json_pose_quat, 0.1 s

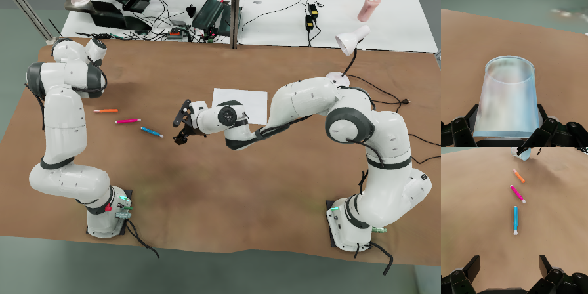R 300 230 170, 22 62 -75, 94 -33 0, 88. L 582 858 40, -27 65 -71, 93 38 0, 83. Camera -224 12 1169, 41 3 -91, 5 -100 -1
{"right": {"position": [0.300, 0.230, 0.170], "rotation": [0.203, -0.762, -0.543, -0.288], "gripper": 0.088}, "left": {"position": [0.582, 0.858, 0.040], "rotation": [0.317, -0.516, -0.767, -0.213], "gripper": 0.083}}

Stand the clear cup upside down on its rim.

{"left": {"position": [0.581, 0.859, 0.052], "rotation": [0.297, -0.522, -0.775, -0.197], "gripper": 0.072}}
